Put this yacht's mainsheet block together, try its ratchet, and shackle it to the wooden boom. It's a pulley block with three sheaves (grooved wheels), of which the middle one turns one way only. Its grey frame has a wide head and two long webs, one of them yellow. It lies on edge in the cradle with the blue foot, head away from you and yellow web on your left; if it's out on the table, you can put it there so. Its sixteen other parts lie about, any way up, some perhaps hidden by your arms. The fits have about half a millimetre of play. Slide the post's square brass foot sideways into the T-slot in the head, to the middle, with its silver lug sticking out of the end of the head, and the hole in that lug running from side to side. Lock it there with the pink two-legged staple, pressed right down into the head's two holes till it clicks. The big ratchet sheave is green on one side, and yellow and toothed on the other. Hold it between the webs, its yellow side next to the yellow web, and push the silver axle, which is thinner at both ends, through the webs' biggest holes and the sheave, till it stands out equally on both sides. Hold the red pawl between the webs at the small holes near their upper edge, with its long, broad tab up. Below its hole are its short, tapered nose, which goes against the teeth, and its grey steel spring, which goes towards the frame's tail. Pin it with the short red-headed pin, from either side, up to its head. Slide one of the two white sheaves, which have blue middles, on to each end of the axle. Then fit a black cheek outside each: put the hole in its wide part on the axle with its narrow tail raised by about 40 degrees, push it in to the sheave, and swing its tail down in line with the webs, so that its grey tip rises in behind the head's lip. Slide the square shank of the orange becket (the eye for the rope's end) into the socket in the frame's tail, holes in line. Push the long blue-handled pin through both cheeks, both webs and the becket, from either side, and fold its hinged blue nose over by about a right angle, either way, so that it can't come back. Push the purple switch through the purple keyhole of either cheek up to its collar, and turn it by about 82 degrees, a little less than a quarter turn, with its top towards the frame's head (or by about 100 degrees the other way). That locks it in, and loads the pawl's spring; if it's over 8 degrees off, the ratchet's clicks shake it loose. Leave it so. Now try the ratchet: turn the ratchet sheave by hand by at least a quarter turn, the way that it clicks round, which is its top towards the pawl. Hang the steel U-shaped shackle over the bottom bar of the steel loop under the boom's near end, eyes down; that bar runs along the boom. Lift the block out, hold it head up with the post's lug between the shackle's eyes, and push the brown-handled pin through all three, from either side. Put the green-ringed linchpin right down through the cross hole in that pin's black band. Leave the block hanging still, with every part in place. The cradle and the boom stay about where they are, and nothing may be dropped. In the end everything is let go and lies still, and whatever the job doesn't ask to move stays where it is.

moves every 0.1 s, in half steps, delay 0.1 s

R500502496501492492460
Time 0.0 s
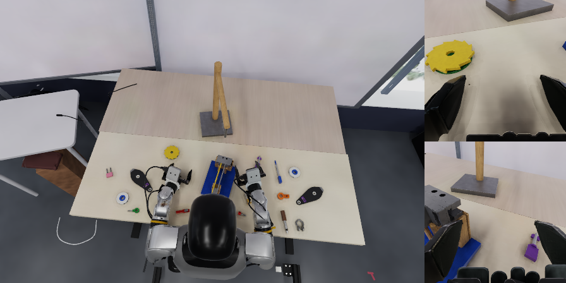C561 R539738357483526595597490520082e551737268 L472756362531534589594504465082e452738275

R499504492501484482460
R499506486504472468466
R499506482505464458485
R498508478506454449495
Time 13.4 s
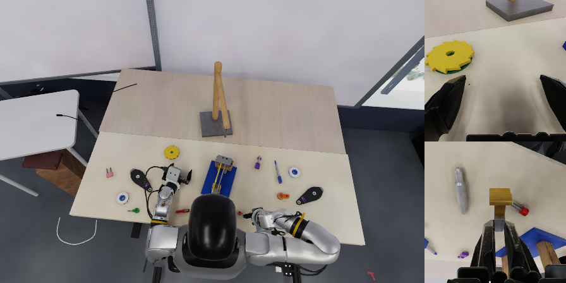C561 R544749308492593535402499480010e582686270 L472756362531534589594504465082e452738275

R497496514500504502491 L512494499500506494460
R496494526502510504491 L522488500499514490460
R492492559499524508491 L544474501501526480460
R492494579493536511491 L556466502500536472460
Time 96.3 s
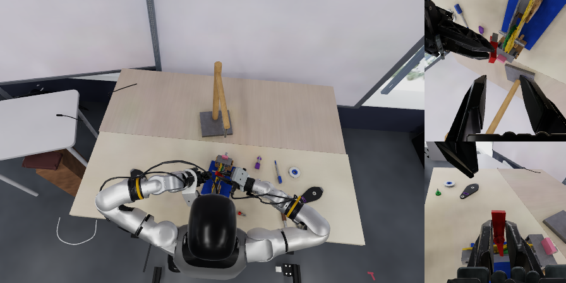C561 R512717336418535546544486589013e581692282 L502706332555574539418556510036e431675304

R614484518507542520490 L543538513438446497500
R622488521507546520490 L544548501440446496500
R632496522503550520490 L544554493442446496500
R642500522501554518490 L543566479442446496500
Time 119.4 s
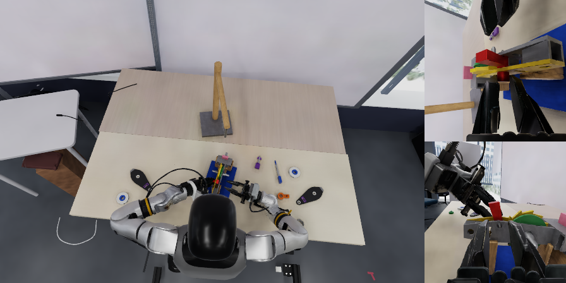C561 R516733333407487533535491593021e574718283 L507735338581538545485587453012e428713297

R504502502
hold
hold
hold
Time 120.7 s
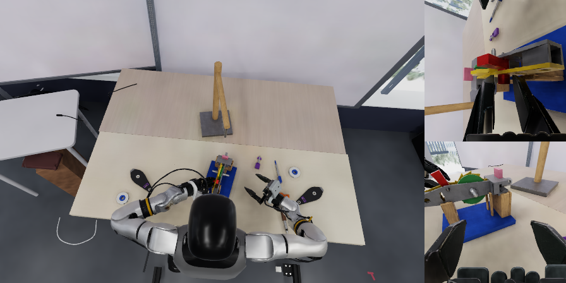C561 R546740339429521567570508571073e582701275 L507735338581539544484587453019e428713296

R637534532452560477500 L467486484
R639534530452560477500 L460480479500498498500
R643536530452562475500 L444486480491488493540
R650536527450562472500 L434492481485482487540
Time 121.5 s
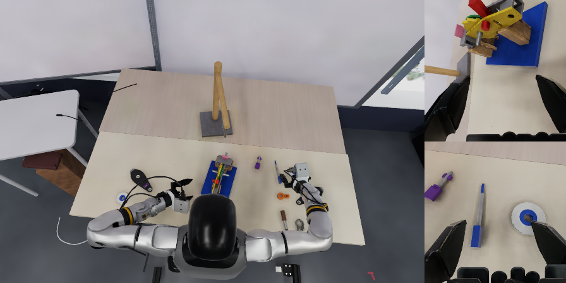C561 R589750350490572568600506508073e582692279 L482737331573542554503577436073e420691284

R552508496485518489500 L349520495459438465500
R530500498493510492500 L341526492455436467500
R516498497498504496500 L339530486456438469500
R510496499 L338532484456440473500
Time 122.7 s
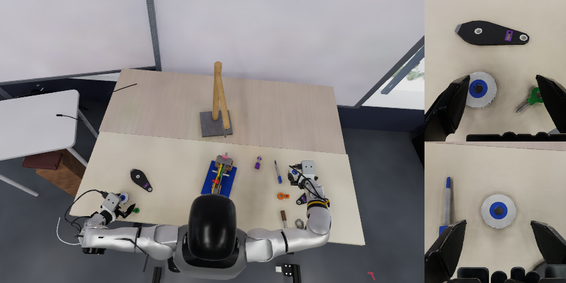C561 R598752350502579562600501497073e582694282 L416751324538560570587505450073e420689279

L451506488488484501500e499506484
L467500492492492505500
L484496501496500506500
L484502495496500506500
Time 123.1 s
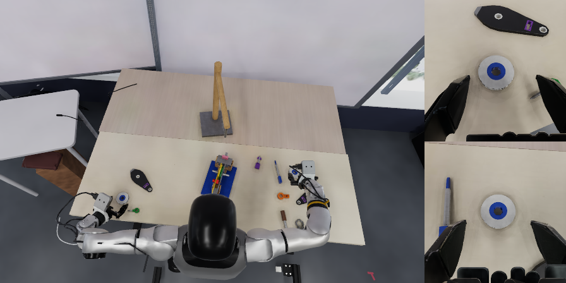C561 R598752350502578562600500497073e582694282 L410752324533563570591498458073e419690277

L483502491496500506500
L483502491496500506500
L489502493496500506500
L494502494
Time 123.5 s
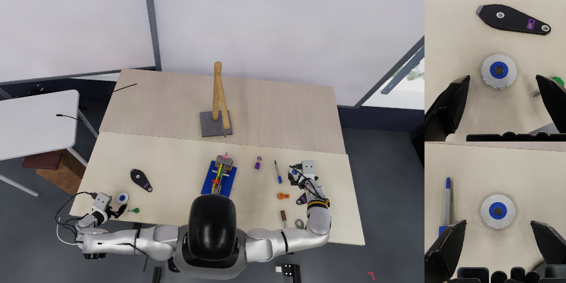C561 R598752350502578562600500497073e582694282 L409752324533564570591499458073e419690277

L498502494
hold
hold
hold
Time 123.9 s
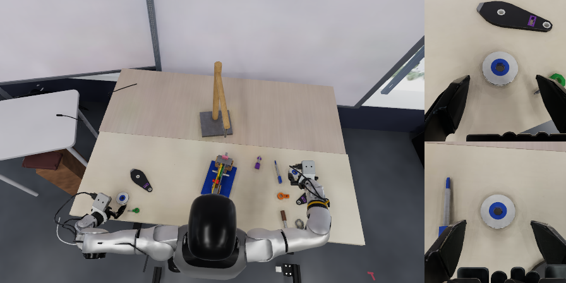C561 R598752350502578562600500497073e581694282 L408753323532565569591500458073e419691277

hold
R501520514500502500500 L505518512
R500540526500506498500 L508536524
R508542525500508496500 L508540524
R513536515500508496500 L503534514
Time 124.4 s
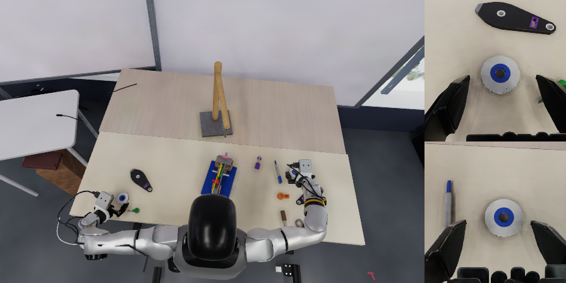C561 R596756353501578562600502496073e581697285 L410756326533564570590500457073e419693277

R513522509 L501524508
R509518507 L501518510
R506510504 L500510506
R504508502 L498504504
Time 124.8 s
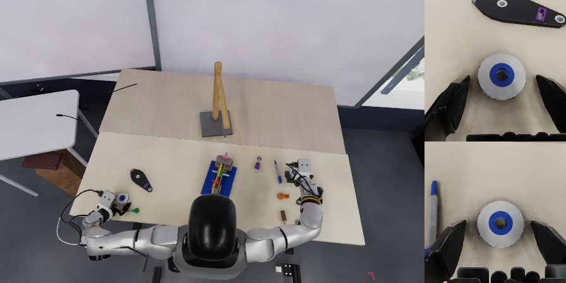C561 R598760355505578562600500492073e579701288 L410760328532565569590500457073e419697277

R502504500498498498464 L500502500500500500465
R498504500498498500464 L500502500500500500465
R498504498498498500478 L500502500500500500478
R498506498498500500489 L500502500500500500489
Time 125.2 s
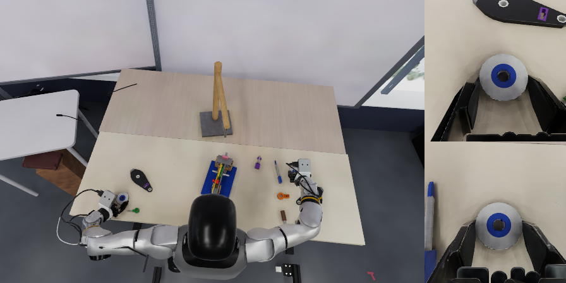C561 R598760355505578563600500493049e579701289 L410760328532565569590501457049e419697277

R498506498498500500489 L500502500500500500489
R498506498498500500489 L500502500500500500489
R497492492 L498490496
R497478488 L495478490
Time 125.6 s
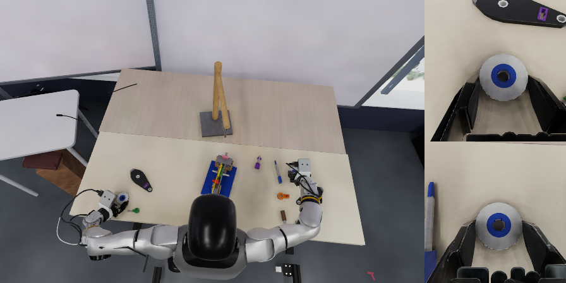C561 R598760355505578562600499493049e579701288 L410760328532565569590501457049e419697277

R495456490 L497452492
R496434498 L498430504
R494450502 L503446512506500498490
R492474505 L505470516508498495490
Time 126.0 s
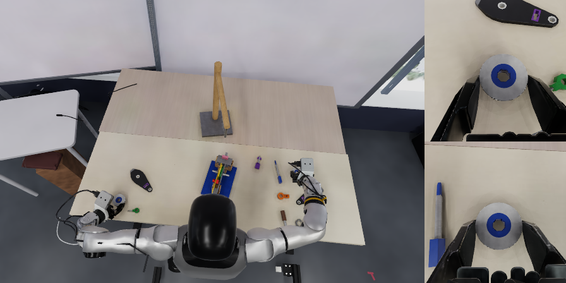C561 R599753353505579561600499493049e581697286 L408754325531568567590501457049e419690278

R494492504 L505488512506498498490
R500490506 L500492506
R500490506 L500492506
R502490506 L498492506
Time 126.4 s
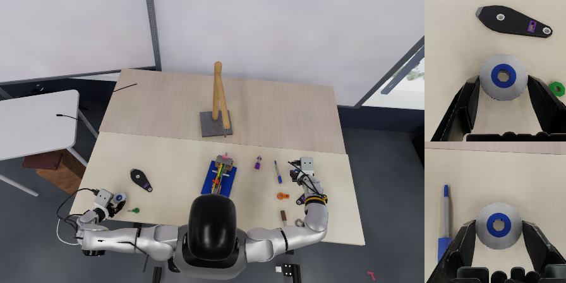C561 R598752353504579561600500494049e581695285 L409752326532566568590500457049e420688279

R500492504 L498494504
R500494502
R500496502
hold
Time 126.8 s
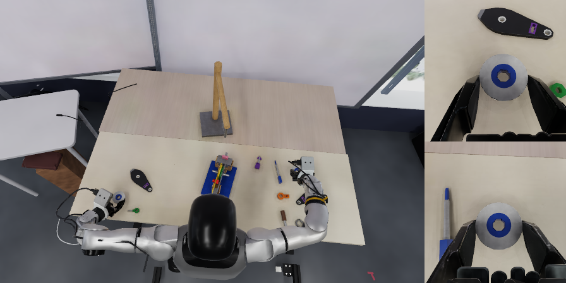C561 R598751353504579562600500493049e581695285 L409751326531566568591501458049e420688279

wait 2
R476498498503502514490 L529498506495500486490
R453494493506504528490 L557494514490500473490
R419492488510506549490 L600490525481496453490
R395486488515508563490 L627488531476494442490
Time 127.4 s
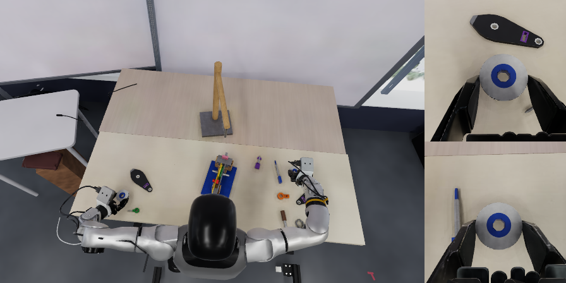C561 R593751352498578563599510491049e581695283 L415750328537565566590491458049e420686281

R383480488515508569490 L645486536473494434490
R383476492517508571490 L647486535471494430490
R393474496517508565490 L649484535469496430490
R404462503518508559490 L649484533469496430490
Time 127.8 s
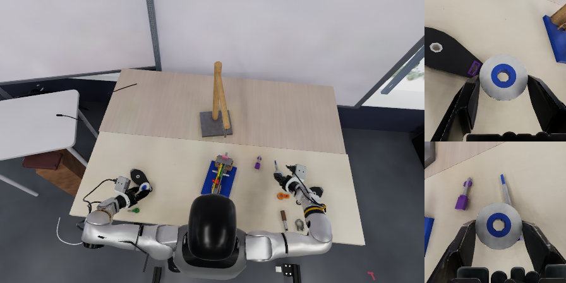C561 R574751347473569567587548486049e582697276 L439747335558556559581452465050e421685283

R402446507522508559490 L647482533469498434490
R396452500521508565490 L645478534471500436490
R391458490521508567490 L635472534476502442490
R393462488519508567490 L625470531478502447490
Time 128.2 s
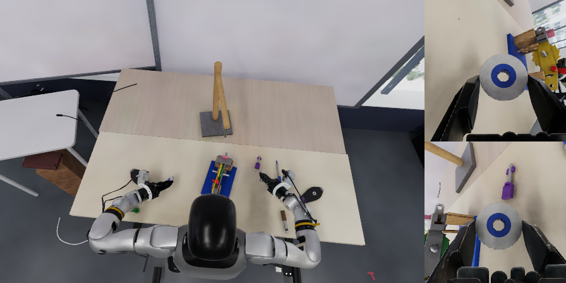C561 R555747347454546576559580487049e577714267 L464746341576537553554418481050e421702281

R396470481517508563490e415588464 L611472532480500451490
R400474481514506559490 L606472530483500453490
R410480480512504549490 L602472531485500455490
R416482482511502545490 L600474529485500455490
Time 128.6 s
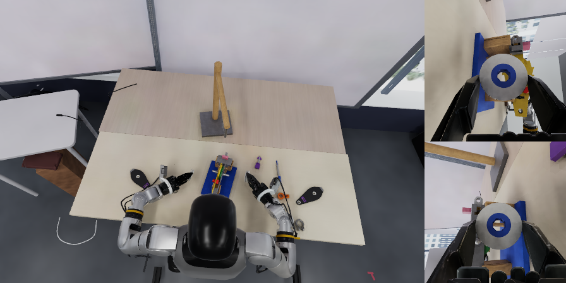C561 R539742345447518583522597493049e563730261 L486743347584518551524403495050e434727282

R425486485509500535490e427534485 L582478522487500465490
R435488489506498528490e429528491 L567482513492502475490
R449492492503496514490 L546484505499502486490
R461496493502494504490 L540482499503502492490e550518502
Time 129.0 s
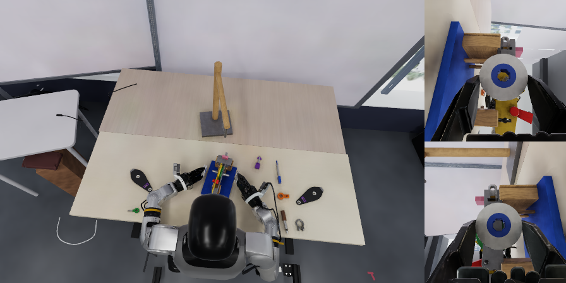C561 R529740344448503585501600497049e551735259 L498742351585505552503400505050e449736285

R471496494502494502490 L530482496506504498490e540514501
R475494492502494504490 L518480495508504499490
R477492494502494504490 L508482499508504501490
R479492493502494504490 L514480497508506499490
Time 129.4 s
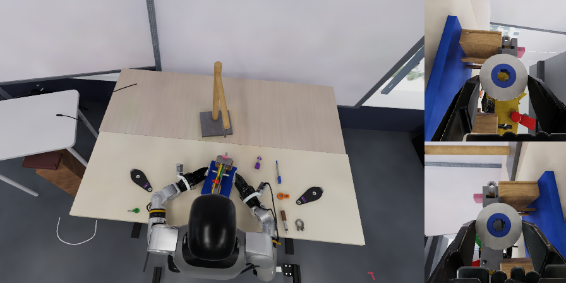C561 R527740344448503585502600497049e549736259 L501742351585505553502400506050e453738285

R479492491502494504490 L514482497508506499490
R479494491502496504490e486504497 L514482499508504497490
R483494493e488502497 L512484497506504498490
R490496497 L510488497
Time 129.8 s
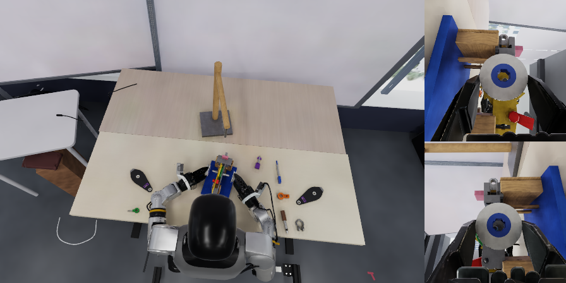C561 R525739344447502585500600498049e549736259 L502741351585504552502400504050e454738285

L506492498
L504496500
hold
hold
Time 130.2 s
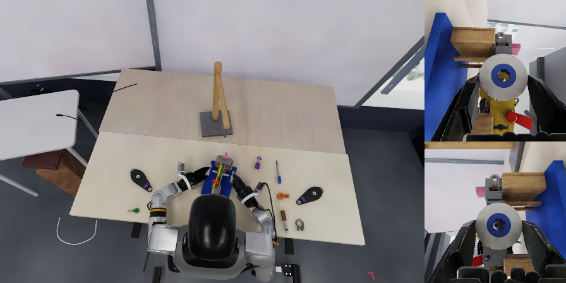C561 R524739343446502584500600498049e548736259 L502740350586503551502400503050e454738286

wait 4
R496500502498498502490 L506500498
R494498504 L512500497500498502490
R492496505 L510500497
R492498505 L506502498e528508494
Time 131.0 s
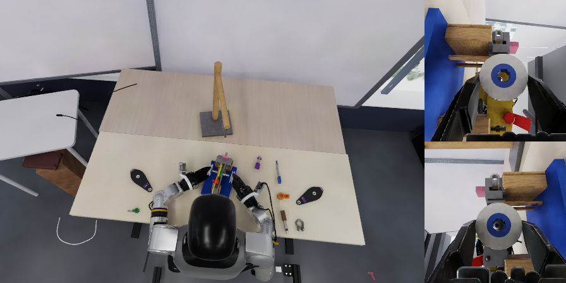C561 R524739344446502584500600498049e547737259 L504739350586501551500400503050e455738285

R492498505e479508510 L504506496e530508494
R494498504e475508510 L502508496
R494502502 L500508498
R496504502 L506506498
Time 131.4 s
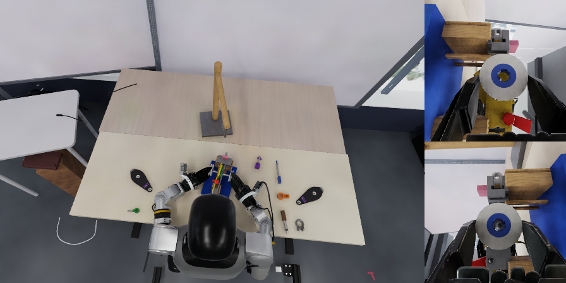C561 R523738344446501584498600498049e544738260 L505739350586502552500400503050e459739285

R492502503 L506504498e524504498
R492502503 L506506496e528504498
R490500503 L506506496
R492500503e483504509 L504506498
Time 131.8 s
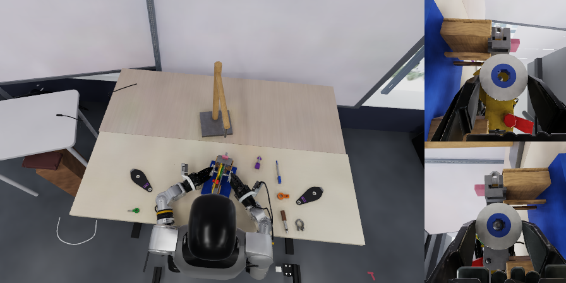C561 R522739344446502584499600497049e543738260 L506739349585502552500400503050e462740285

R494498502e483504509 L502504498
L502504498
hold
L502504498
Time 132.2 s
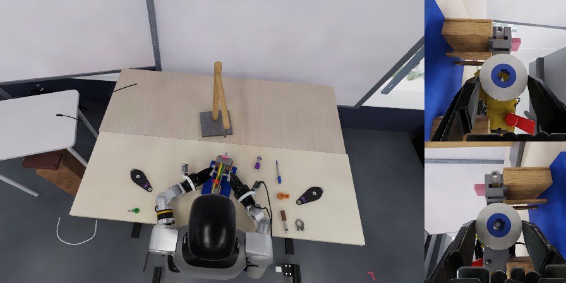C561 R521739345446502584499600497049e541738261 L506739349586502552501400503050e463740285

L502504498
L502504498
hold
hold
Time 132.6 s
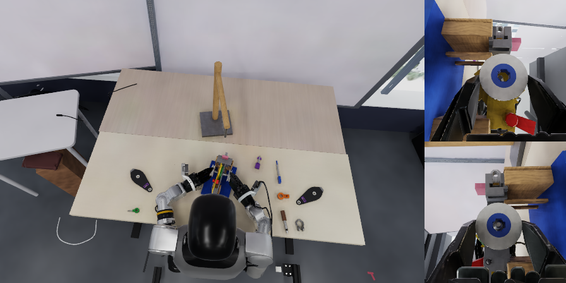C561 R521739345446501584499600498049e541738261 L507739349586503552502400503050e463740285

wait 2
R496502502 L502502500
R494502502 L504502500498500498490
R490500503 L508500497
R492500503e490502505 L508500497e510502497
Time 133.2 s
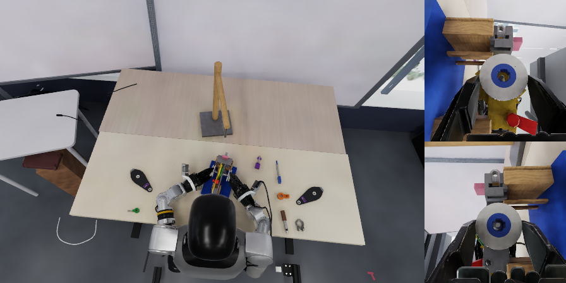C561 R521739345446502584499600497049e541738262 L507740349586503552502400503050e464740284

R490500503 L510500497e514502497
R494498502e490502505 L506500498e504500498
R494500500 L504500500
R494500500e494500504 Le496500496
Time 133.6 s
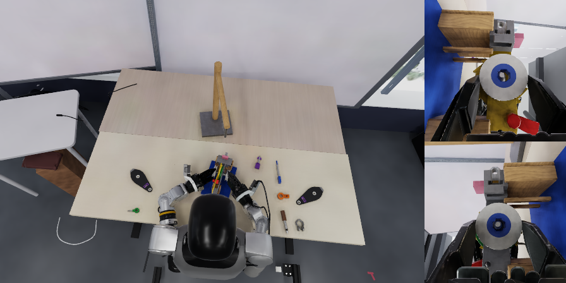C561 R519739346446501584499600497049e539739262 L509740348586503551501400504050e465740284

Re504500500 Le498500498
R494500500 L504498498
R494498500e500500502 Le498500496
R492498501 L506498498
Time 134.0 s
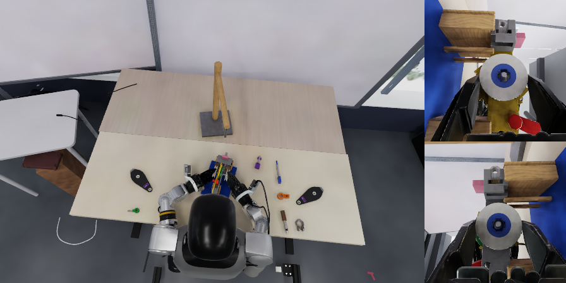C561 R519739346446502584499600498049e539739262 L509740348586503552501400504050e465740284

R494500500e496500502 L506498498e498500498
Re506500500 Le498500498
R494500500 L506498498
R490498501 L508496497
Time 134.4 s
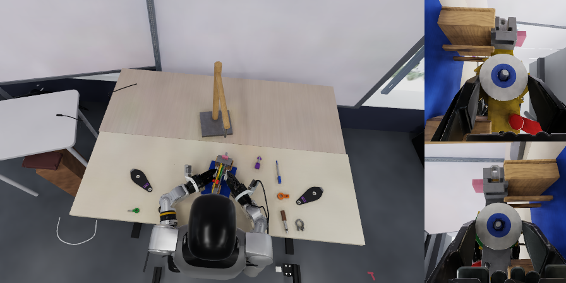C561 R518739346446502584499600497049e538739262 L510740348586503552501400504050e465740283

R492500501e496500502 L506498498e500500498
R494500500e504500500 L504498498e500500500
R494500500 L508498497
R494500500e500500502 L506496500e498500500
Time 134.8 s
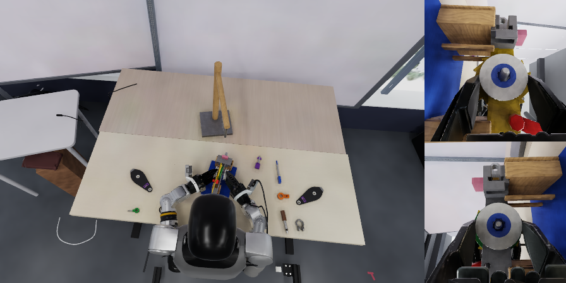C561 R517739346446501584499600498049e539739262 L510740348585503552502400504050e465740283

R492500501 L506498498
R494500500e496500502 L506496498e498500498
Re506500500 L504496498e498500500
R494500500 L508496497
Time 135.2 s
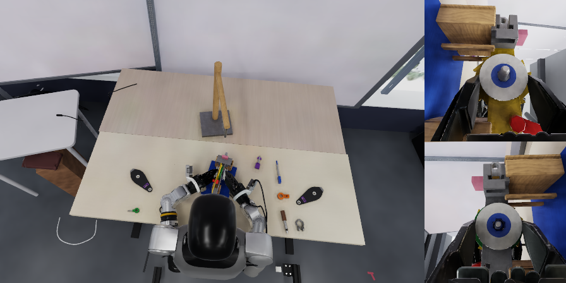C561 R517739347446501584499600498049e538739262 L511740348585504552502400504050e465740282

R496500500 L508496495
R496500500 L506496498
L506496498
L506496498
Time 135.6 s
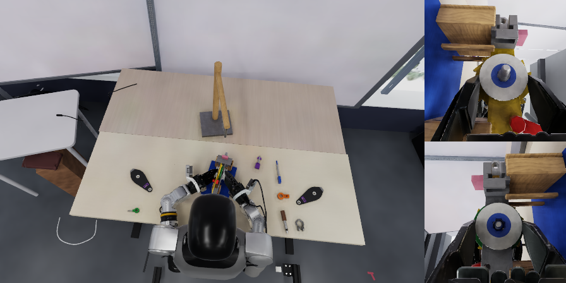C561 R516739347446501584499600498049e539739262 L511740348585504553502400504050e465740282

L506496498
L506496498
L504496498
L504498498
L504498498
L504498498
L504498498
L504498498
L504498498
L504498498
L504498498
L502498498
L502498498
L504498498502502498514
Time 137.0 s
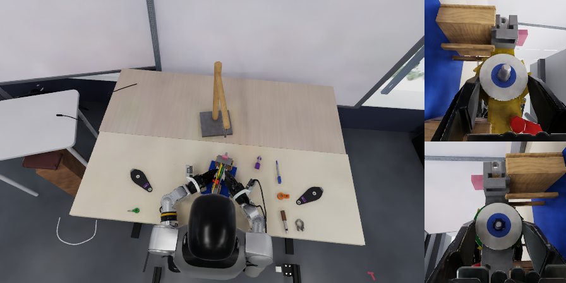C561 R516739347446502584499600498049e539739262 L511740348585504553502400504050e465740282

L502498498502502498508
hold
L496506502
L496504502
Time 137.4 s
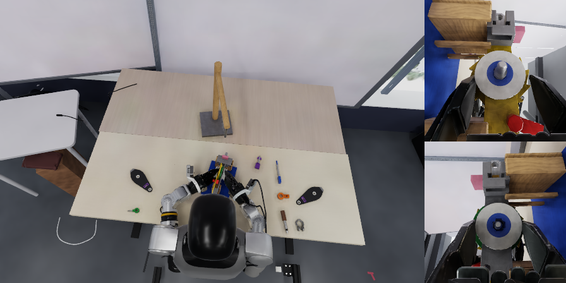C561 R516739347446502584499600497049e539739262 L512739347586502552500400503058e465740282

L496504502
L498504502
R500498498 L488506507
L479504510498496502500
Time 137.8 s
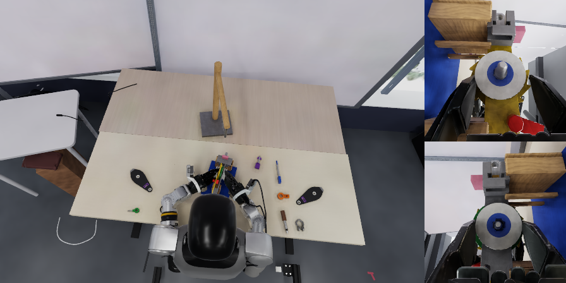C561 R516739347446502584499600497049e539739262 L512739347586502551500400503057e465740283

L473504514498496502462
L471500516498494500462
L477498514498494498471e507500508
L479498514498494498471e513500509
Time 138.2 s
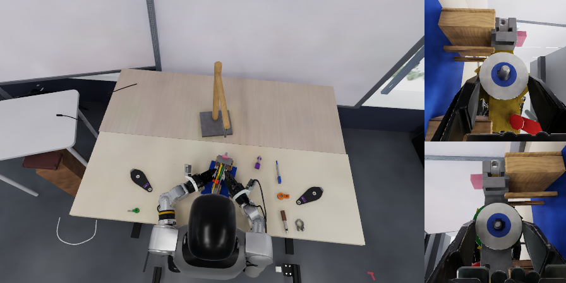C561 R516739347446502584499600497049e539739262 L509740348586504551502400503049e463740284

L479500516500496500471
L483500513
L487500511
L489498511500494500490
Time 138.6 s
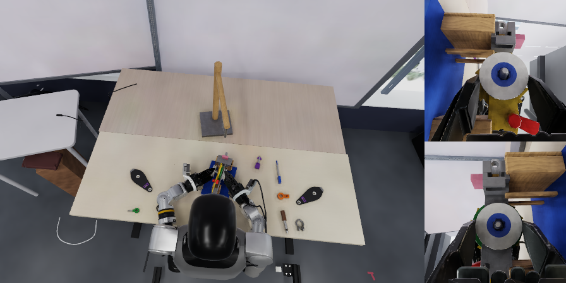C561 R516739346446502584499600497049e539739262 L508740349587503550502400504049e464740285

L491498511500494500490
L491498511500494500490
L491498511500494500490
L491498511
L491498509
L495498508
L500498506
Re494500504 L500498504e510500499
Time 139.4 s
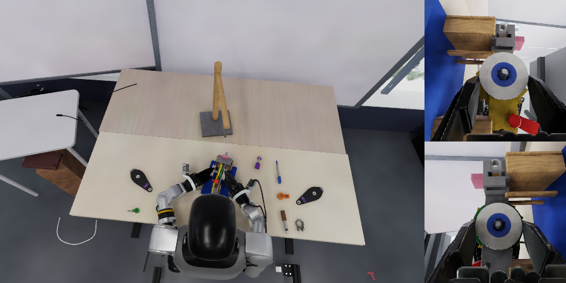C561 R516739346446502584499600497049e539739262 L507740350586504552502400504049e464740285

L508498495e514500499
Re496500504 L508500495e506500498
L510500495
Re500500504 L512498495e500500498
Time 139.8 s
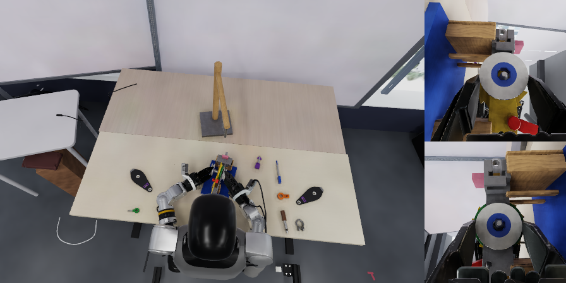C561 R516738346446501584499600497049e538739262 L507740351585504553502400504049e465740285

L514498493
Re500500502 L511498491e500500496
L513498491
L513498491
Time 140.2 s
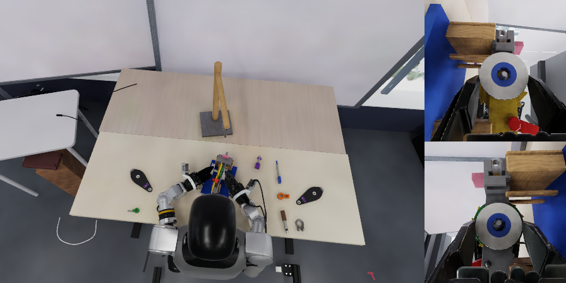C561 R516739347446502584499600497049e538739262 L507740351584504554502400504049e465740285

L511500491
L511500491
L511500491
L511500491
L511500489
L511500489
L511500491
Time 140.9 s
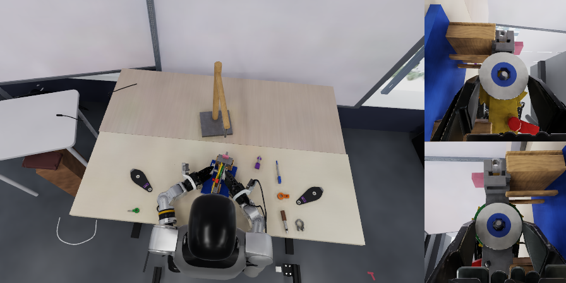C561 R516739347446502584499600497049e538739262 L507740351584504554502400504049e465740285

L511500491
L509500491
L509500491
L509500491
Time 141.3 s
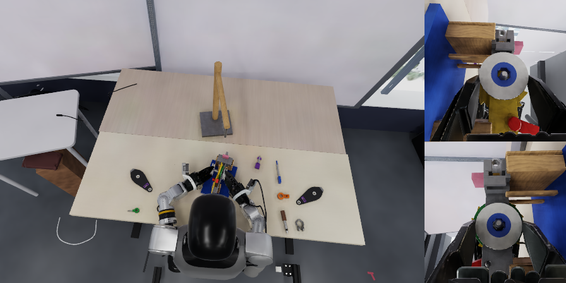C561 R516739347446502584499600497049e538739262 L507740351584504554502400504049e465740285

L508500493
L508500493
L508500493
L508500493
L508500493
L508500493
L508500493
L508500493
L508500493
L508498493
L506500494
Re510500499 L506500494e502500500
R500500502 L504498496500510498490
Re506500500 L504498496500510498490e495498510
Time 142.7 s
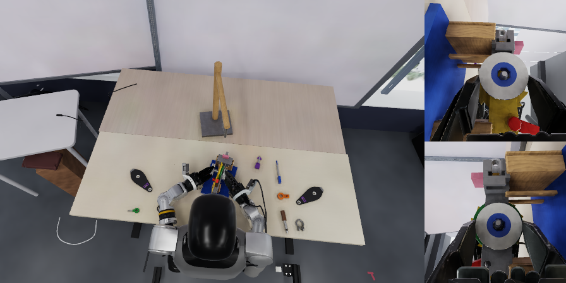C561 R516739347446502584500600497049e539739262 L507740351584504554502400504049e465740285

R500500506498506500490 L500498496500514496490
R500500506 L500498494500510496490
R500500504 L504498494500508496490
L504498496
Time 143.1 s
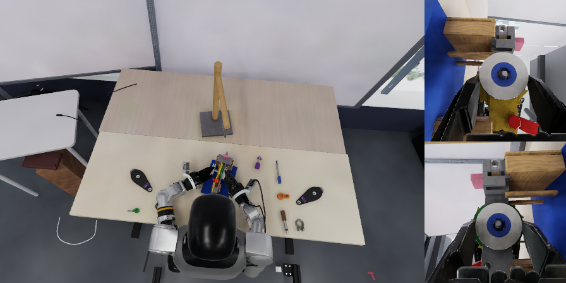C561 R516739347447502585499600497049e538739262 L507740350587503549502400504049e463739287

L504498496
L506498496
L510498495e520502497
L512498493e520502499
